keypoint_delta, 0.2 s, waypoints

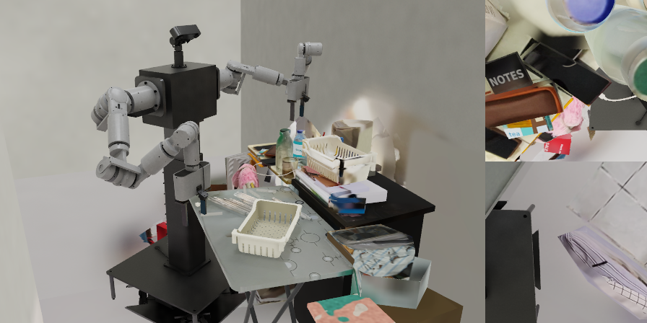R -168 744 1477, 1 100 1, -54 1 -84, 94. L 263 570 2206, -1 100 0, -54 -1 -84, 94. Camera 856, 0 34 94, 100 0 0

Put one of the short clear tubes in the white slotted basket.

R504503507497500502502500499
